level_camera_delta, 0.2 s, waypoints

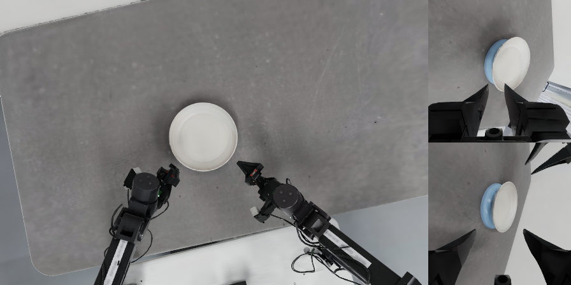R 86 1194 10, -64 56 53, -43 -83 36, 90. L -116 1185 -2, 35 80 49, 47 -61 64, 28. Camera 1311, 0 100 7, 100 0 0

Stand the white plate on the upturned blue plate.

R500500500500500500501 L500503496498501500501
